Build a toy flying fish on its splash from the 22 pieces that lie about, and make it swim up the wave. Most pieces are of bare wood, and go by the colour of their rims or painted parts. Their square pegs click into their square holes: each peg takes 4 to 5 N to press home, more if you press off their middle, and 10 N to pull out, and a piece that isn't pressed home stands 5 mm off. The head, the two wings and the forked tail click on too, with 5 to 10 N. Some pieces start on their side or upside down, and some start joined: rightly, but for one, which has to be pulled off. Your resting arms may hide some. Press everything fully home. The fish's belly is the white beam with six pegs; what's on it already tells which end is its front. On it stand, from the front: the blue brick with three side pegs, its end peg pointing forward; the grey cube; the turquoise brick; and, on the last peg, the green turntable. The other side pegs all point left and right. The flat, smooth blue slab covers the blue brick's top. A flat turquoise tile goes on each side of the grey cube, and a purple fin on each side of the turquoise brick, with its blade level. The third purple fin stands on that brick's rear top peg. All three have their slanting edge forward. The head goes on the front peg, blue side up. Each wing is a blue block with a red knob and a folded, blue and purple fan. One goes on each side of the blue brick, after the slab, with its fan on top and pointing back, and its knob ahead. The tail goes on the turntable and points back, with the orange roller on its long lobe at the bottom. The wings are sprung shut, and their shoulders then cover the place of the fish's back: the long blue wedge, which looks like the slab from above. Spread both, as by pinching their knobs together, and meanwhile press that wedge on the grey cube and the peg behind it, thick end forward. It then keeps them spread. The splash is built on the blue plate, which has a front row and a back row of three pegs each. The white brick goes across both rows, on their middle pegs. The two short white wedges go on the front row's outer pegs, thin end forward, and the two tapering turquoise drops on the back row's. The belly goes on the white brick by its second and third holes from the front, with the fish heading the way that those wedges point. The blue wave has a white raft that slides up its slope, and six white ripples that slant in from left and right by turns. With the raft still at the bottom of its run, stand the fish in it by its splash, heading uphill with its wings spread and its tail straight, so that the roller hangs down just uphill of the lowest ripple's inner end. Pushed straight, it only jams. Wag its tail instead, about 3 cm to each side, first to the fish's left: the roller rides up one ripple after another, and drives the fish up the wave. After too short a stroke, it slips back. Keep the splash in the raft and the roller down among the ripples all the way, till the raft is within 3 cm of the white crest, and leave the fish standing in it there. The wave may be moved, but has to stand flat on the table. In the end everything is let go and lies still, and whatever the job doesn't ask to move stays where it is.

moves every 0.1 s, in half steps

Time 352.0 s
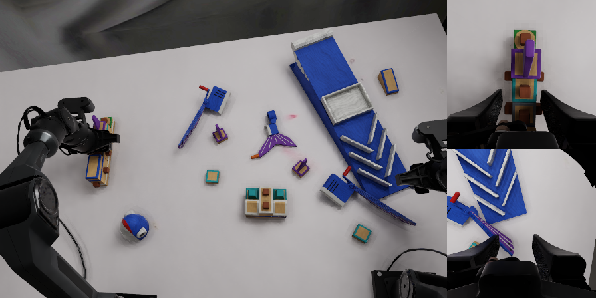C565 R584680306502599517600497505048 L399703348499597525600500501054

L500516506
L500514506
L500512506
L499508504
L499504504
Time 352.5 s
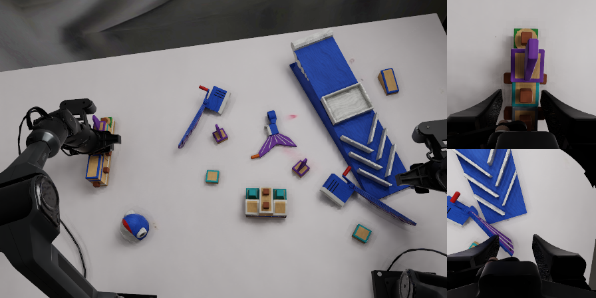C565 R584680306502599517600497505048 L399706349499597525600501501054

L499504502
L501504503
L501502503
hold
hold
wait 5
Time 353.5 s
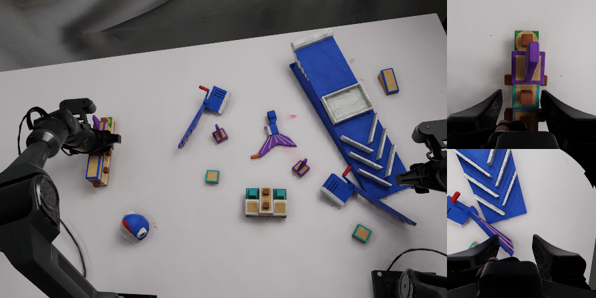C565 R584680306502599517600497505048 L398706349499597526600501501054

hold
hold
L503504499
L503504499
L502504501
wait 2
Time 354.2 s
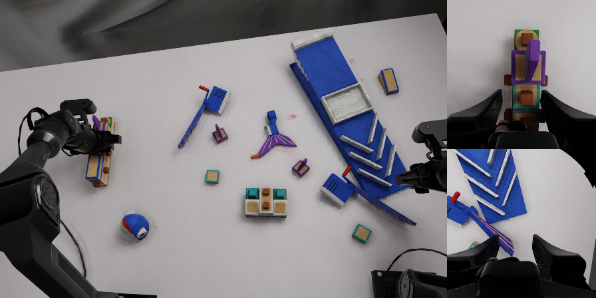C565 R584680306502599517600497505048 L398706349499597526600501501054

hold
L503502499500498500460
L503500499500498500460
L503500499500500500461
L501500498500500500469
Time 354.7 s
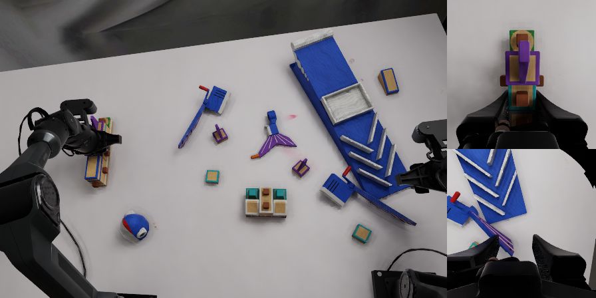C565 R584680306502599517600497505048 L398706349499597526600501501031

L501500498500500500470
L501500498500500500470
L501484498
L501468498
L501456498
L500442500
L502448501504490501490
L504458501508482503490
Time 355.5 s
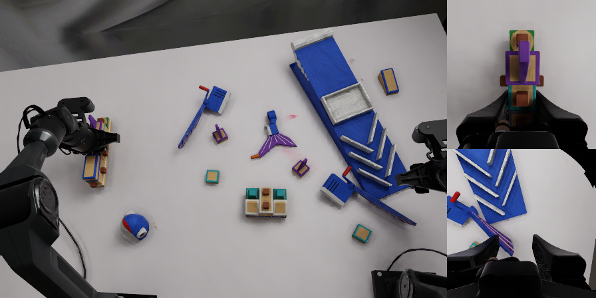C565 R584680306502599517600497505048 L399703348499597523600500504031

L509470493508468501490
L515476486506460500490
L516478484506452500490
L515478486508450503490
L515476486508450503490
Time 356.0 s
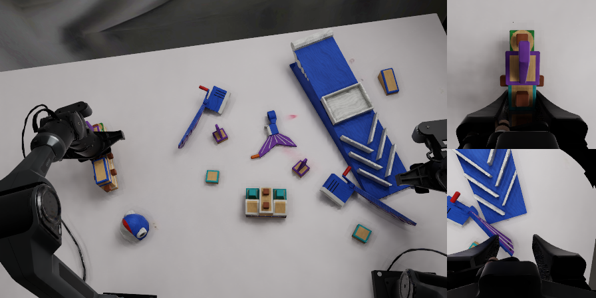C565 R584680306502599517600497505048 L402702343492597521595501533031

L515478486508450503490
L515478486508450501490
L515478486508450501490
L515478486508452501490
L516480484508452503490
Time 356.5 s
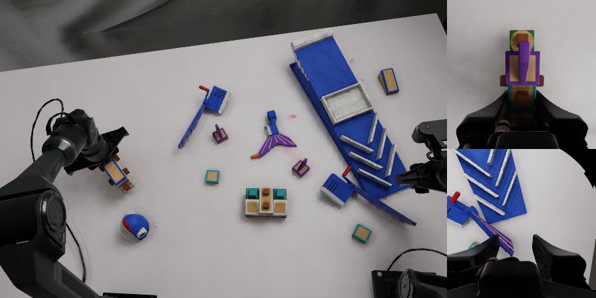C565 R584680306502599517600497505048 L405702339484597518578501563031

L517480481506450502490
L516482478504450501490
L516482478504450501490
L514482477504450501490
L515482476504450501490
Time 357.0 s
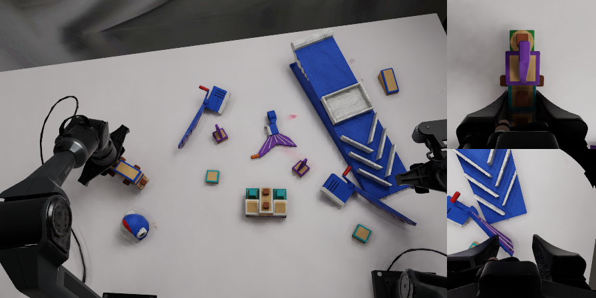C565 R584680306502599517600497505048 L409702335478597513551500586031

L515482476504450501490
L515482476503450503490
L515482476503450503490
L515484476503452503490
L512486479504458501490
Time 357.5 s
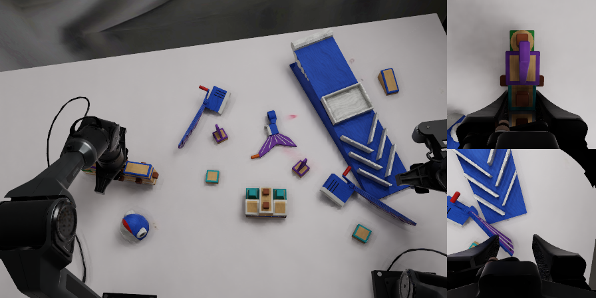C565 R584680306502599517600497505048 L412702330475597505522500597031

L509488482504466501490
L505494487501478503490
L503498492501488503490
L501500496501494503490
L499504497
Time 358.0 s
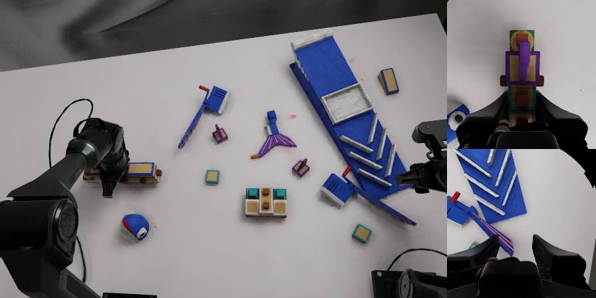C565 R584680306502599517600497505048 L413703328474597502506500600031

hold
hold
L501496503
L501494503
L499494502
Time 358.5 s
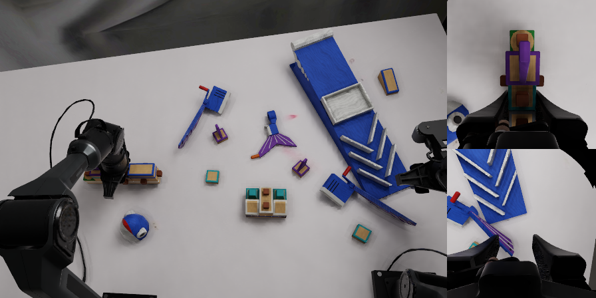C565 R584680306502599517600497505048 L413703327474597502506500600031

L499494502
L499494502
L499494502
L499494502
L499494502
L499496502
L500496500
L500496500
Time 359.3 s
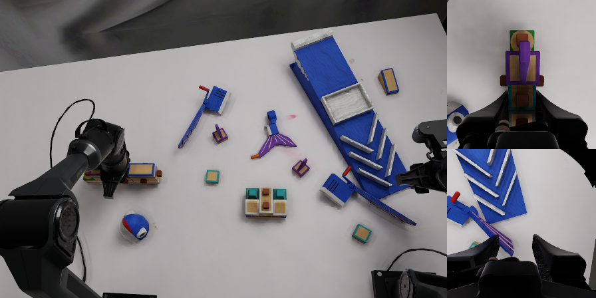C565 R584680306502599517600497505048 L413703328474596502506500600031

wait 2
L500502500
L502508501
L502514501
L502518501
L502520501498502499490
L503518499
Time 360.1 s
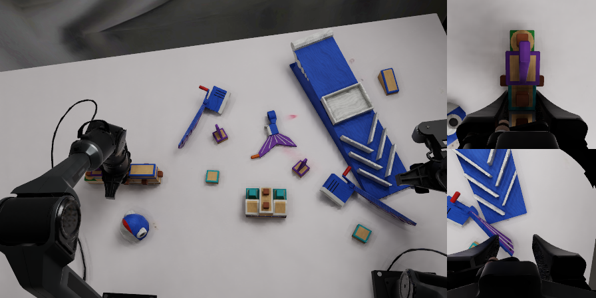C565 R584680306502599517600497505048 L413705328473596502506499600031

L503516499
L502514501
L500510500
L500508500
L501506498
L501506498
L501506498
L501506498
L500506500
L500504500
L501504498
L501504498
L500504500
L501506498
L501504498
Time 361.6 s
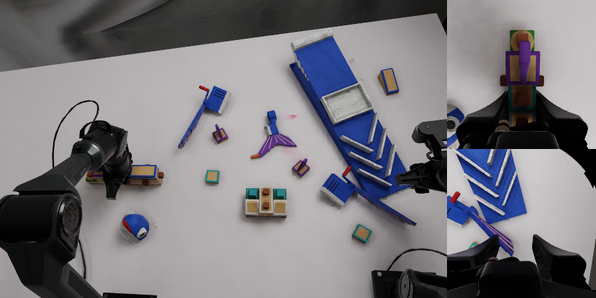C565 R584680306502599517600497505048 L413706328473596502507500600031

L501504498498500499517
L501504498498500499517
L500504500498500499514
L500504500
L501504498
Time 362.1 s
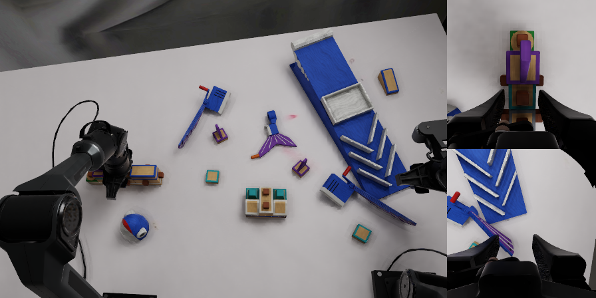C565 R584680306502599517600497505048 L413706328473596502507500600047

L500504500
L500504500
L505486498
L510468497
L514450496
L518438498
L518436496
L519436494
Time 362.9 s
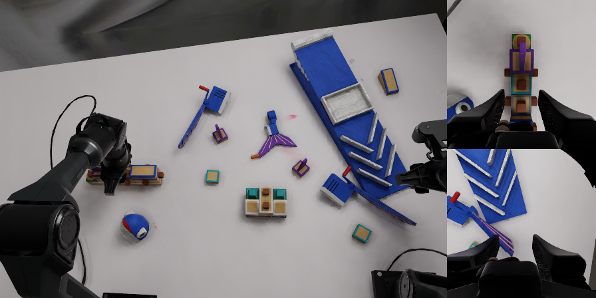C565 R584680306502599517600497505048 L416697328473596502507500600047

L512448496499510497500
L506462496496520499500
L499466497494532498506
L496464499494542500506
L494464500494546500500
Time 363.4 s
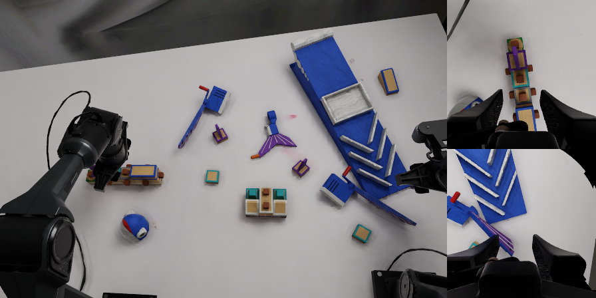C565 R584680306502599517600497505048 L417690328473596504522502597052

L492466499494548500500
L490468499492548499500
L488470498492548499500
L487474500492548499500
L489476500494548500500
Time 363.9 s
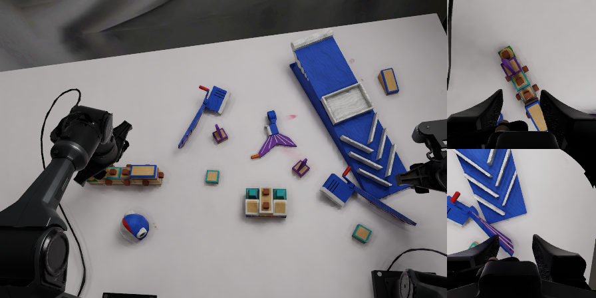C565 R584680306502599517600497505048 L415685328475596509557508581052

L489478500494548500500
L489480500494548498500
L491482501494548498500
L491484501494550498500
L491486501494550500500
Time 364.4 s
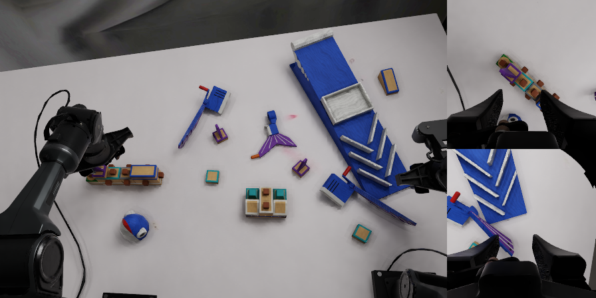C565 R584680306502599517600497505048 L413683327477597511580512559052

L490488503494550500500
L490490503494548498500
L490490503496548499500
L490490505496548499500
L492490506496550499500
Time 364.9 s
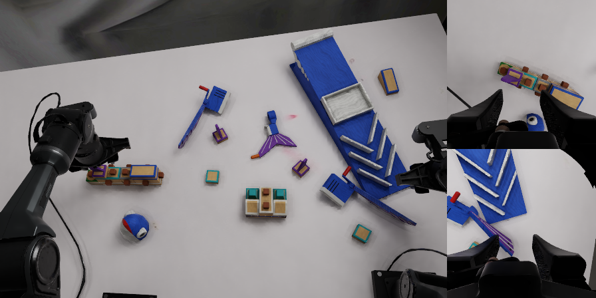C565 R584680306502599517600497505048 L410682327481598512596515524052

L494492504499534497500
L498492506503518497500
L500492506505504498500
L501492504
L501494504
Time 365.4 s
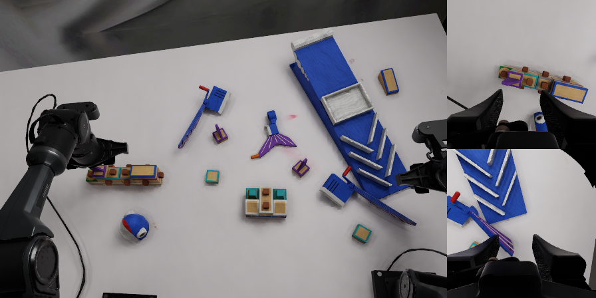C565 R584680306502599517600497505048 L410681327483598513598515512052

L501494504
L501494503
L501494503
L501494504
L499494504
L499494502
L501494503
L501494503
L501494504
L497494503501514498500
L492494504499530497500
L492496504496544499500
L490494505496548499500
L492494506496550499500
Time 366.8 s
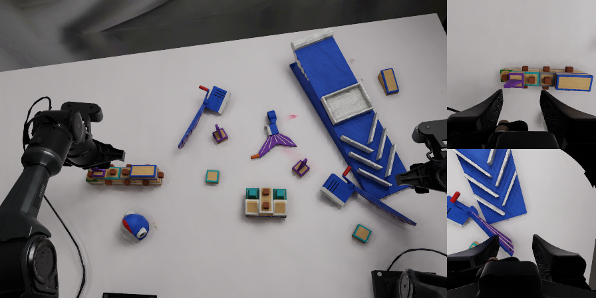C565 R584680306502599517600497505048 L408682327486598513598516489052

L492494506496550499500
L492496506496548499500
L492496506494548498500
L490498503494548498500
L490502503492550497500
